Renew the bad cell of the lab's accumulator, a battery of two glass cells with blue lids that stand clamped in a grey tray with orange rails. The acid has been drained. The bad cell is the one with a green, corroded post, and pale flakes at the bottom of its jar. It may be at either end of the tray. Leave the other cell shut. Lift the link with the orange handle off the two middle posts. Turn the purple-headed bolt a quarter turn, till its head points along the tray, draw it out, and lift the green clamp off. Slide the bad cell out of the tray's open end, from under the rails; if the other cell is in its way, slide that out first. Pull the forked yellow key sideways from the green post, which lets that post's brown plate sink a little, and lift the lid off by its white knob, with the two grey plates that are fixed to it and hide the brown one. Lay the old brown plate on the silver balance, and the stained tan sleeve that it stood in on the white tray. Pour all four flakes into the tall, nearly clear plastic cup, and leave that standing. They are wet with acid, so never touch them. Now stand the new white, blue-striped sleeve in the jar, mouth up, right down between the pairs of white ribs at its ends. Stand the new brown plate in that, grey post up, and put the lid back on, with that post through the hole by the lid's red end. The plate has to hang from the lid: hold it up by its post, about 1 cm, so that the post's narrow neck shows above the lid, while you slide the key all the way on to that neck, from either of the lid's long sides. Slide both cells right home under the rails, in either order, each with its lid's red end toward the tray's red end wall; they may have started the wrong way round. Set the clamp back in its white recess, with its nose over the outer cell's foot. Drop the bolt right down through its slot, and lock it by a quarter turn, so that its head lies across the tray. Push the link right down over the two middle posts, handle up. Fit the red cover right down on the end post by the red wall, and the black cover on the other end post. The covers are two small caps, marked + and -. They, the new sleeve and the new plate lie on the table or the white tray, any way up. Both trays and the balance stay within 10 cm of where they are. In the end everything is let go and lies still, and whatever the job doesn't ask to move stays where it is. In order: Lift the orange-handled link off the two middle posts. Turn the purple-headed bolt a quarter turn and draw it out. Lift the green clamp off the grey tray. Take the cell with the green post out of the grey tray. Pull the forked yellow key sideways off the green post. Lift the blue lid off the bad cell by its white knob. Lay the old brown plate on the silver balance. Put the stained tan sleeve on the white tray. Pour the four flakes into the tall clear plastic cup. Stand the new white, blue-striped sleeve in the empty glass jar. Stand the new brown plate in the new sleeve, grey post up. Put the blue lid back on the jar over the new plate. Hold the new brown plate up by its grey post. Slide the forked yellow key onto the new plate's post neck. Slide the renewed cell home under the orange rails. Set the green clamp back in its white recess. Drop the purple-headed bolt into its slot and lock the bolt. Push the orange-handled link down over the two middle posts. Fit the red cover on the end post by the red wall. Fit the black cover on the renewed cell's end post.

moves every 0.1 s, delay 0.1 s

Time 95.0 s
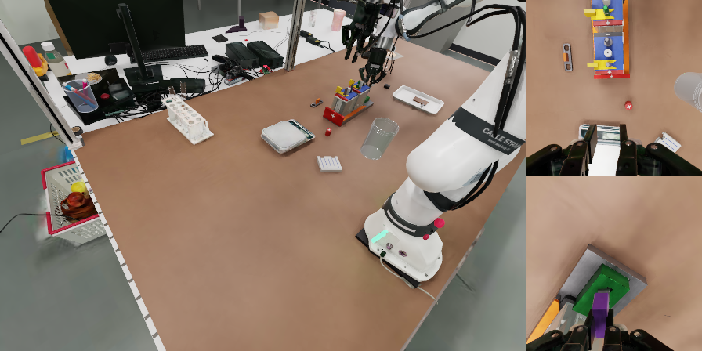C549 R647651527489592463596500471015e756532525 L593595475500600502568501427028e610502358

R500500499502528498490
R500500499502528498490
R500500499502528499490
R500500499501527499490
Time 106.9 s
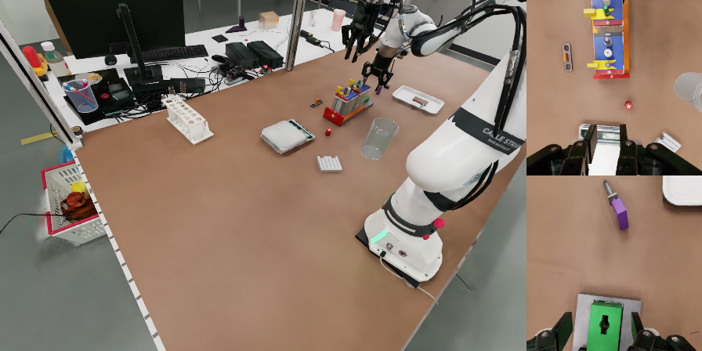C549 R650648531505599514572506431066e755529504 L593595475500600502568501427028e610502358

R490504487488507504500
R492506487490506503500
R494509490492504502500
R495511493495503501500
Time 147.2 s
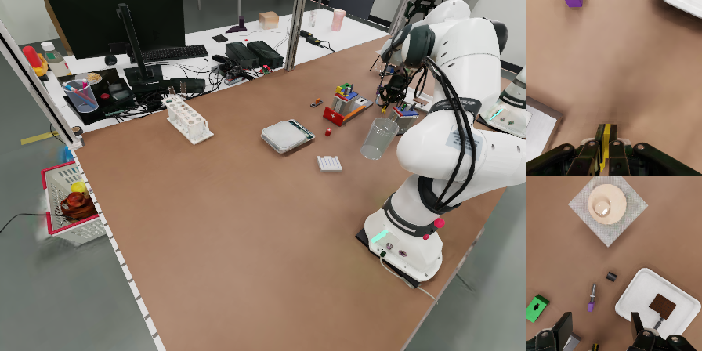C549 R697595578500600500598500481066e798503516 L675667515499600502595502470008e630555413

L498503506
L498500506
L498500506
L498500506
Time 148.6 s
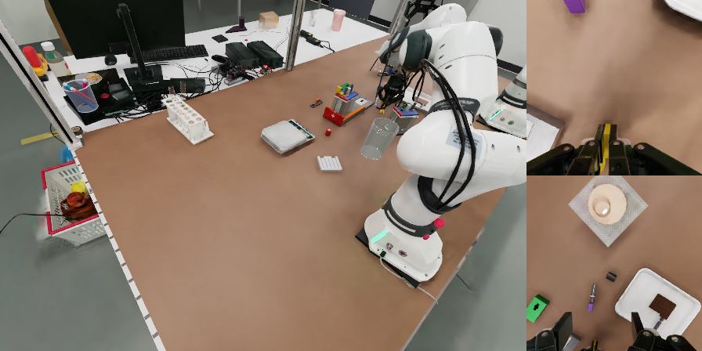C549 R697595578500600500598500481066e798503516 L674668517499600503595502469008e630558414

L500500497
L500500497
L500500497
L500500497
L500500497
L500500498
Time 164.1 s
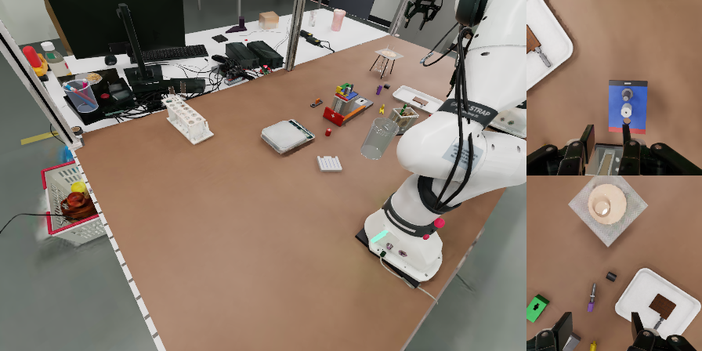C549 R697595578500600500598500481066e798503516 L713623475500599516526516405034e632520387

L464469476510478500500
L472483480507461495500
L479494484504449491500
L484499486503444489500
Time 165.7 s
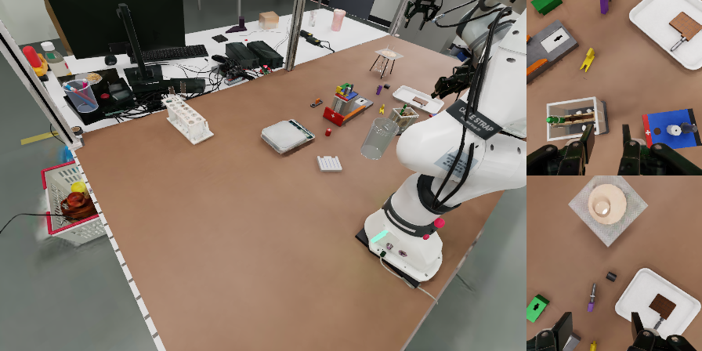C549 R697595578500600500598500481066e798503516 L691624470492589545599504511034e628506366

L454503475511495500500
L459505479509495500500
L463505484509496500500
L465507487509496500500
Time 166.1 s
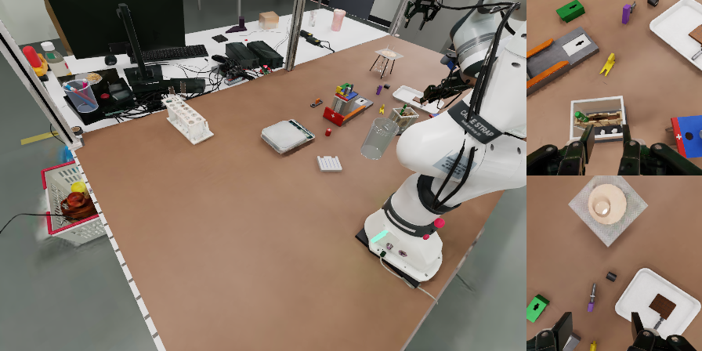C549 R697595578500600500598500481066e798503516 L680627467490583554599502515034e625504361

L467507488507496499500
L474504488505497499500
L479502491504497499500
L482502493503498500500
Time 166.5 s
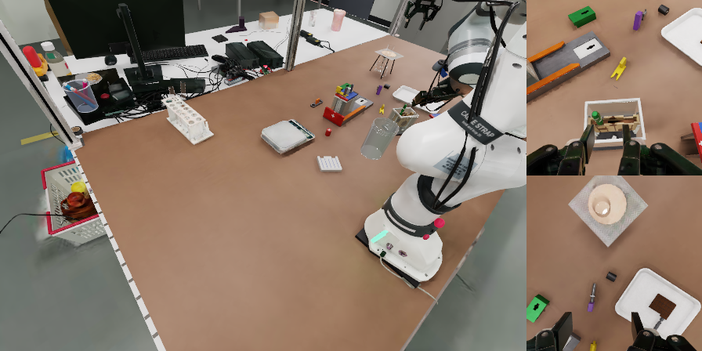C549 R697595578500600500598500481066e798503516 L675631467489580559598501517034e624504361

L484502494
L485504495
L486506496501498500500
L487507496
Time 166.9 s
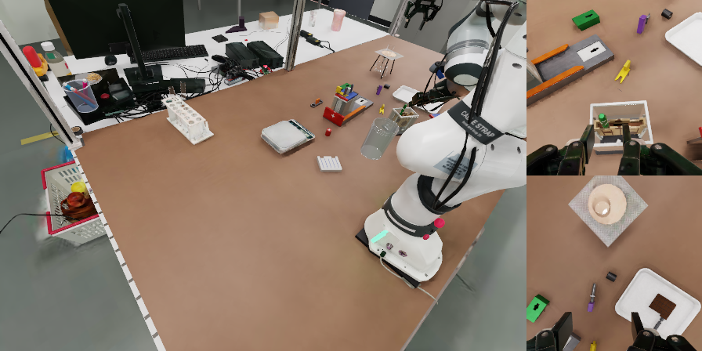C549 R697595578500600500598500481066e798503516 L672632468488578561598501518034e624504362

L488507496
L490504496
L492501496
L493499496
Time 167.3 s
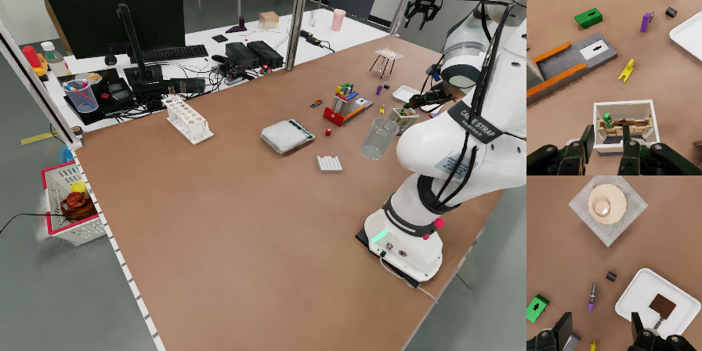C549 R697595578500600500598500481066e798503516 L671634468488578561598501519034e624505363

L494498496
L494498496
L494498496
L494498496
L494498496
L495498495
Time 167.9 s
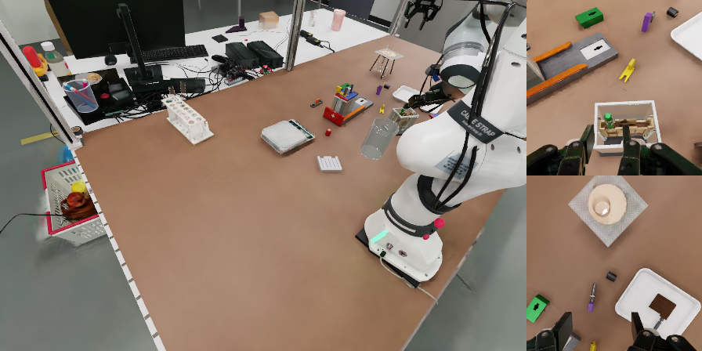C549 R697595578500600500598500481066e798503516 L670634468488578561598500519034e624505363

L497498495
L498497495
L499496496
L499496496
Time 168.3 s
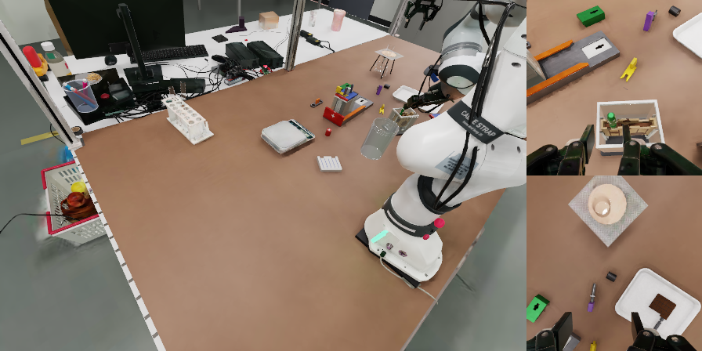C549 R697595578500600500598500481066e798503516 L670634467488579561598500519034e623505363

L498496496
L498496496
L498496496
L499496497
L499496497
L499496497
L498496497
L498497497
L498497498
L499498498
L499498499
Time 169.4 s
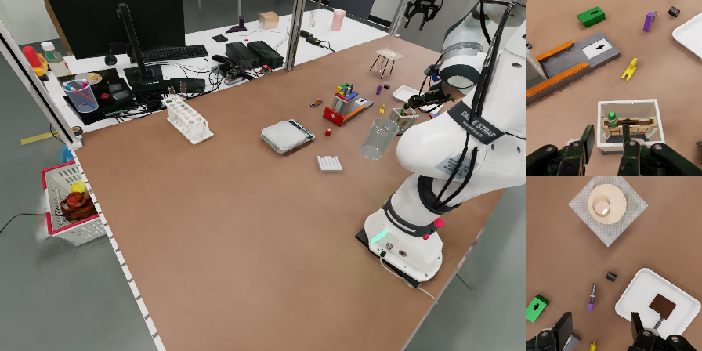C549 R697595578500600500598500481066e798503516 L669634467488578561598500519034e623504363

L499498499
L499499499
L500504503501499501500
L500509507
L501515511501499502500
L501520515500499503500
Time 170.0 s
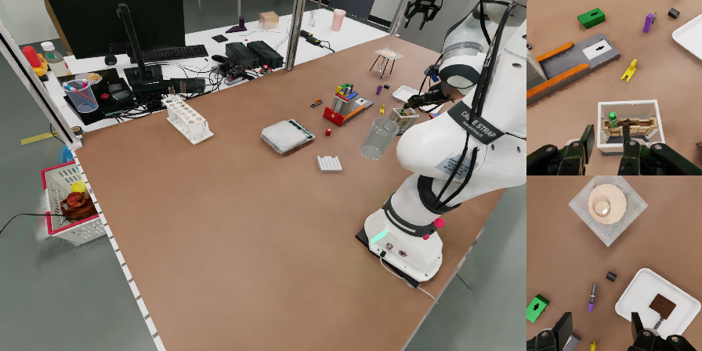C549 R697595578500600500598500481066e798503516 L669635467488578562598500519034e624505364

L501521518500498503500
L501520520500498503500
L501517519
L501514517
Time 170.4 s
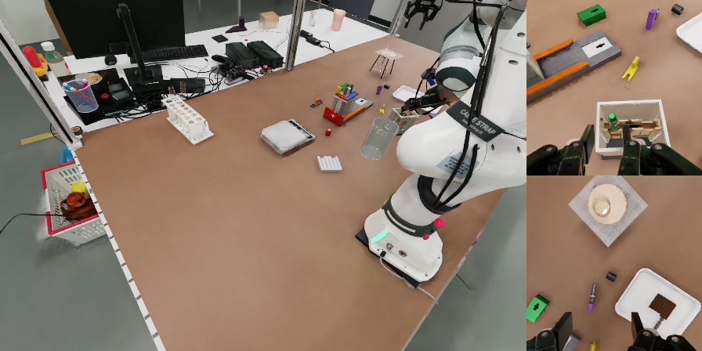C549 R697595578500600500598500481066e798503516 L669639469486578561598502520034e624506368

L501509514
L500506512
L500504510
L499503509
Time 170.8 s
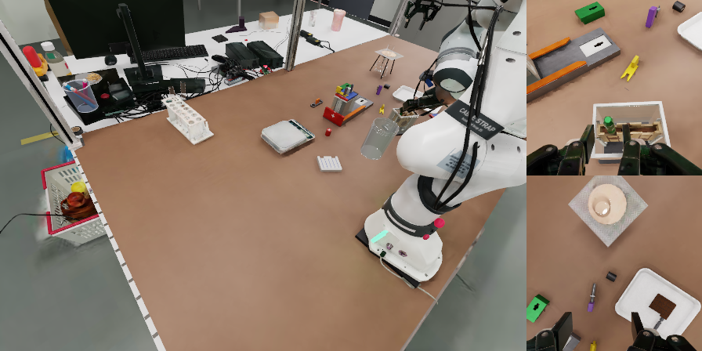C549 R697595578500600500598500481066e798503516 L669641471486578561598502520034e625508370

L499503509501499502466
L499503509501499502466
L499503509501499502469
L499503509500499502478
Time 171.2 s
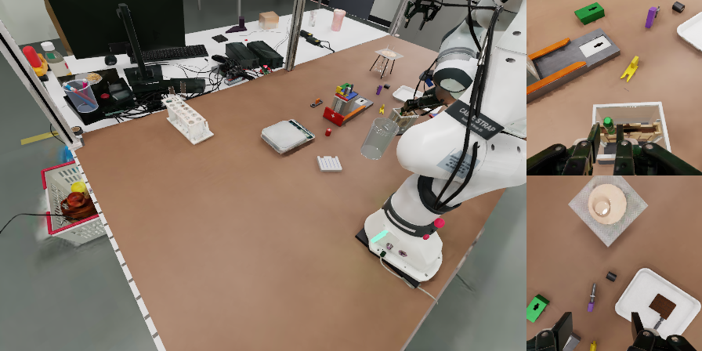C549 R697595578500600500598500481066e798503516 L669641471486578561598501520012e625508370

L499504509500499502488
L500504507500499502490
L500504506500499502490
L500504506500499502490
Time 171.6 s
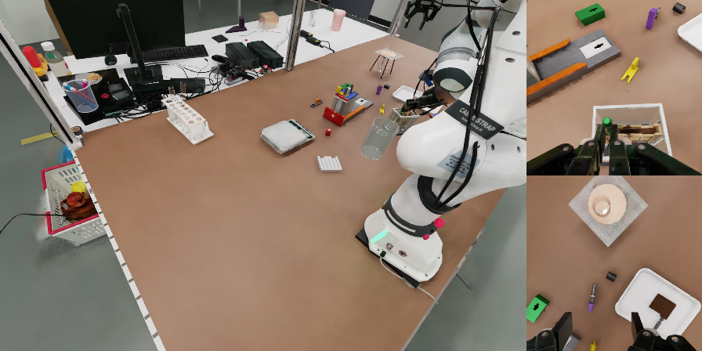C549 R697595578500600500598500481066e798503516 L669641471486578561598502520010e625508371

L500504506
L500503506
L500504506
L500503505
L500496504
L500489503
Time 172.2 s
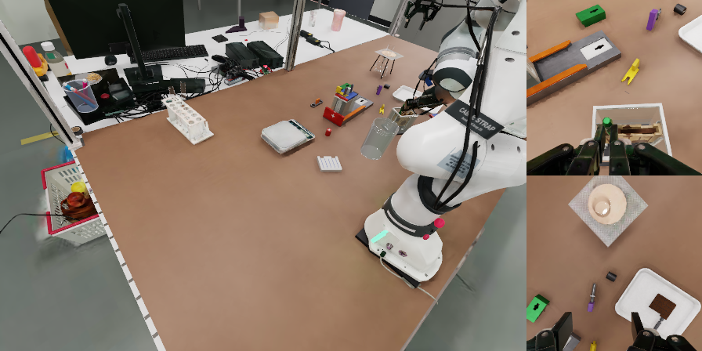C549 R697595578500600500598500481066e798503516 L669641472485577562598502521010e625508371

L500476503
L500462502
L500446501
L499434500
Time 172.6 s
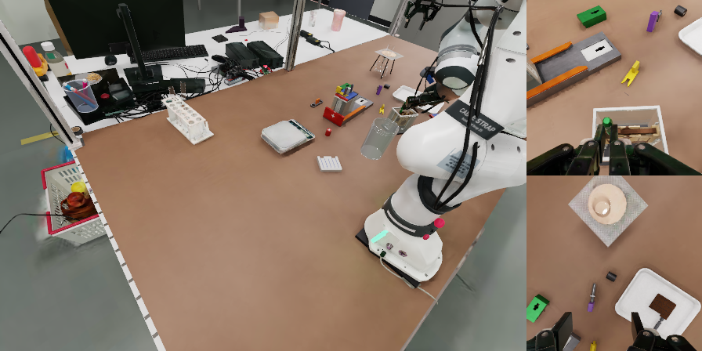C549 R697595578500600500598500481066e798503516 L670636473485578560598502522010e624506367

L491434496500502504490
L483439491498504506490
L467455486494506510490
L455470483490508514490
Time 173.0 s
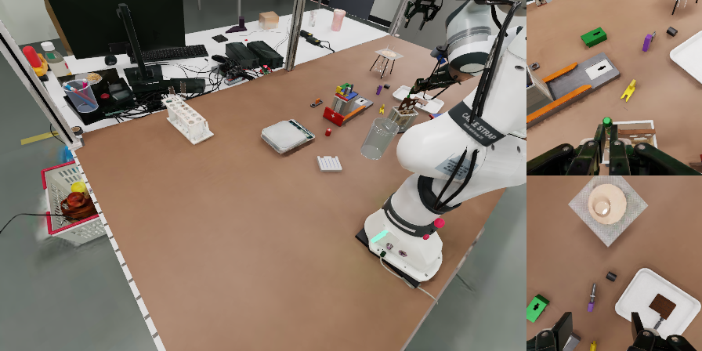C549 R697595578500600500598500481066e798503516 L669620475484578561598504520010e623503359

L463484484491506511490
L461493484489507511490
L458497483488508513490
L462498485488508512490
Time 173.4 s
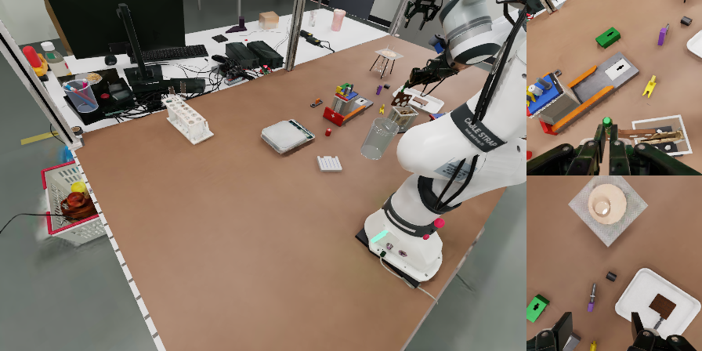C549 R697595578500600500598500481066e798503516 L656615473478581554597519512010e621501351

L459498485488509512490
L456498485486510513490
L462497485488509511490
L460499485487509511490
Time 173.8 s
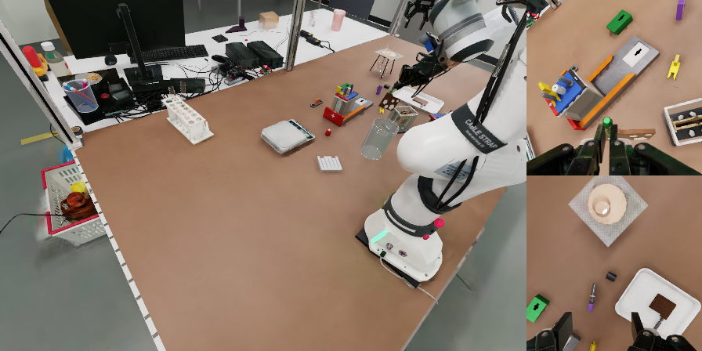C549 R697595578500600500598500481066e798503516 L644616471471584547595533501010e619501349

L458502484486510511490
L464503485487509510490
L462506485486509510490
L461509485484510510490
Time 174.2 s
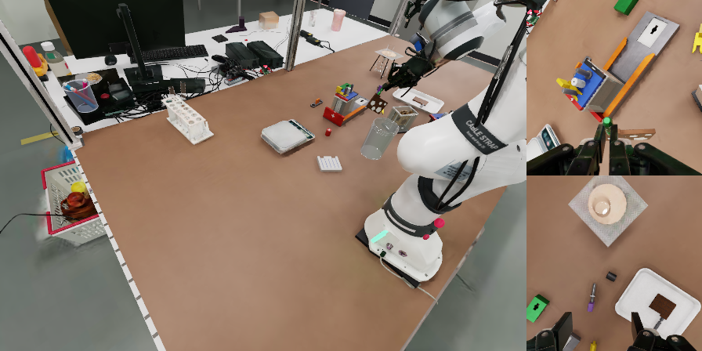C549 R697595578500600500598500481066e798503516 L632617469464585540590543489010e618501349

L467509486486509509490
L465511487485509509490
L462514487483510509490
L467513489484509508490
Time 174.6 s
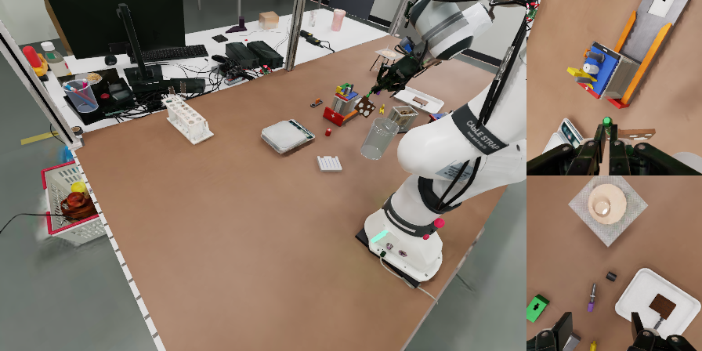C549 R697595578500600500598500481066e798503516 L621620466458585532583550476010e617501350

L464514490483510508490
L462515491482511509490
L467512493485510508490
L465512495484510508490
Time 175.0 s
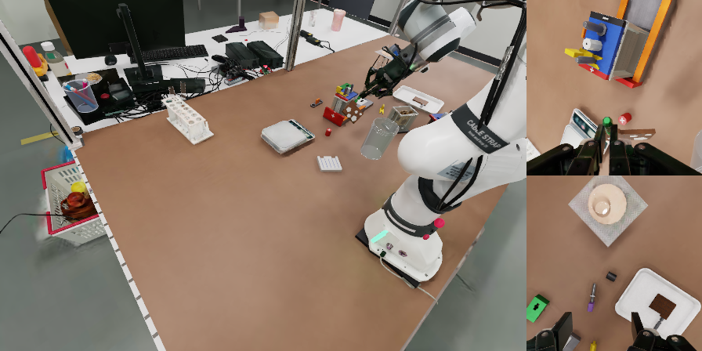C549 R697595578500600500598500481066e798503516 L611624463454585523577552464010e616501353

L461512496483511509490
L466510498484510508490
L463511498483510508490
L460512497482511508490
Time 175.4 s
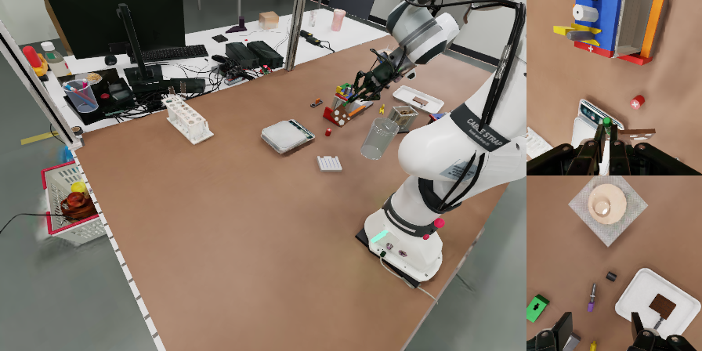C549 R697595578500600500598500481066e798503516 L599628460448584514569551449010e615502358

L465511498484510507490
L462512497482510507490
L460513497481511508490
L465510498483510507490
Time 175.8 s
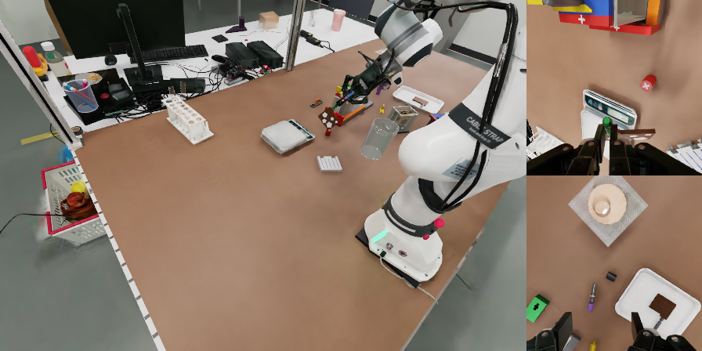C549 R697595578500600500598500481066e798503516 L587632459443582506560547436010e614504363

L463512498482510507490
L460512497480510507490
L465510497482509506490
L462512497481509505490
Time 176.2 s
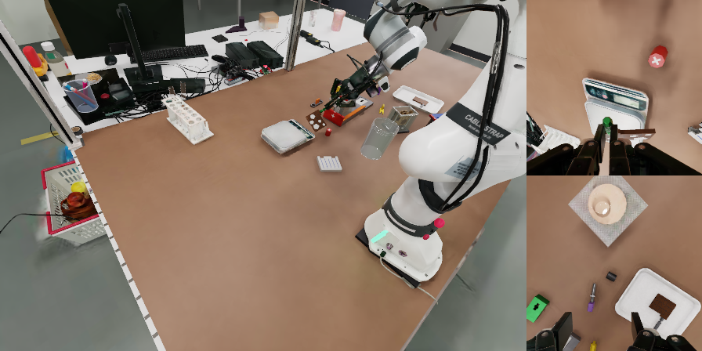C549 R697595578500600500598500481066e798503516 L576636457437578499552540425010e612506369

L460513496479509505490
L464511497481508505490
L462512497480509505490
L460513497479509505490
